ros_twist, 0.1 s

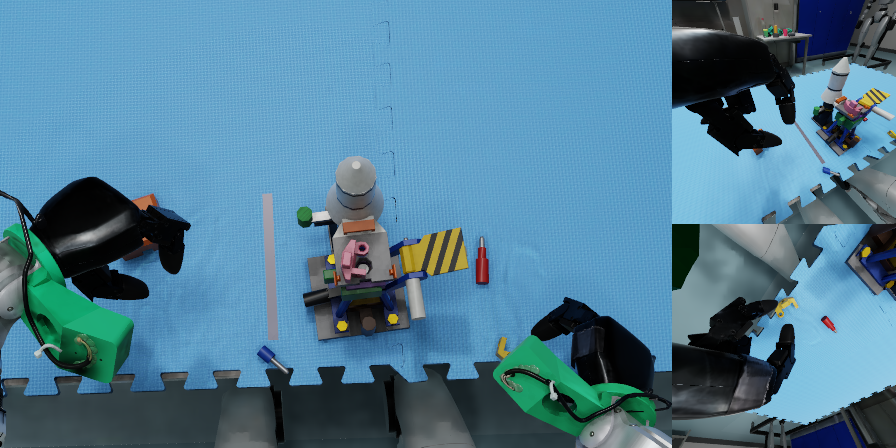R 216 -192 68, 18 49 -85, 93 -35 0, 30, tips -3 64 134, -4 102 133, -43 38 56. L 300 183 186, -13 -26 -96, -56 81 -15, 22, tips 11 -72 132, 9 -98 133, -37 -38 67. Camera 79 29 1040, 29 -2 -96, -7 -100 0

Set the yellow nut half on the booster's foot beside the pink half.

right_twist: {linear: {x: 0.002, y: 0.017, z: -0.020}, angular: {x: 0.00, y: 0.00, z: -0.03}}
right_gripper: {position: 0.027}
right_thumb: {thumb_x: 0.000, thumb_y: 0.000, thumb_z: 0.000}
right_index: {index_x: 0.000, index_y: 0.000, index_z: 0.000}
right_middle: {middle_x: 0.000, middle_y: 0.000, middle_z: 0.000}
left_twist: {linear: {x: -0.001, y: 0.032, z: 0.000}, angular: {x: -0.08, y: 0.12, z: 0.10}}
left_gripper: {position: 0.029}
left_thumb: {thumb_x: 0.000, thumb_y: 0.000, thumb_z: 0.000}
left_index: {index_x: 0.000, index_y: 0.000, index_z: 0.000}
left_middle: {middle_x: 0.000, middle_y: 0.000, middle_z: 0.000}
